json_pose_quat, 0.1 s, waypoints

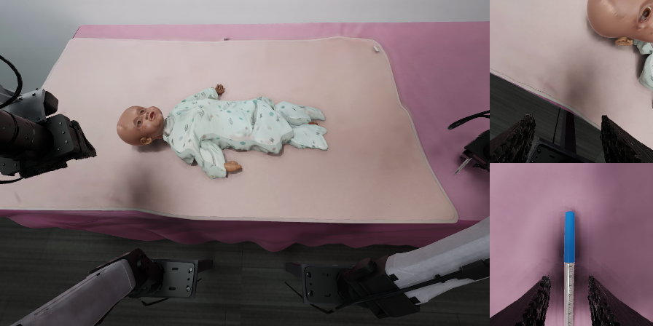R 323 -621 19, 24 -29 -93, -77 -64 0, 34. L 219 339 205, 23 11 -97, 45 -89 0, 56. Camera 57 2 552, 41 3 -91, 3 -100 -2
{"right": {"position": [0.323, -0.621, 0.019], "rotation": [0.081, 0.889, -0.417, 0.172], "gripper": 0.034}, "left": {"position": [0.219, 0.339, 0.205], "rotation": [0.030, -0.965, -0.230, -0.124], "gripper": 0.056}}

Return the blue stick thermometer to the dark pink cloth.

{"right": {"position": [0.322, -0.621, 0.021], "rotation": [0.082, 0.888, -0.420, 0.168], "gripper": 0.035}, "left": {"position": [0.219, 0.339, 0.204], "rotation": [0.033, -0.965, -0.227, -0.126]}}
